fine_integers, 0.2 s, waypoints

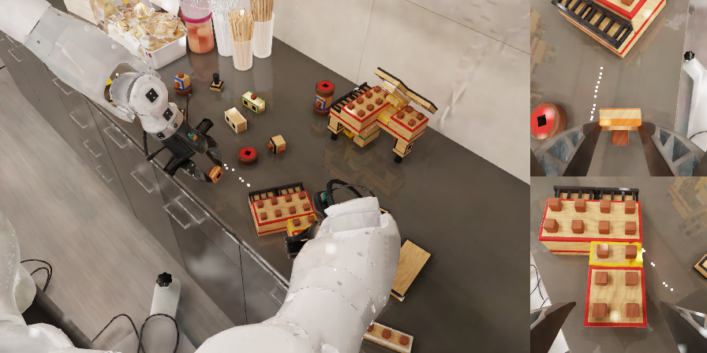R 492 -209 80, 24 44 -87, 88 -47 0, 74. L 460 76 57, 34 -35 -88, -94 -21 -28, 30. Camera 133 -458 807, 42 46 -78, 74 -67 0
49154,-20861,7986,-24034,-14442,-6492,7417,45973,7578,5723,22765,-19494,7687,3027

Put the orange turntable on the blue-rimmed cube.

49157,-20855,7994,-24028,-14437,-6506,7483,47322,10827,6155,22257,-21541,8082,0
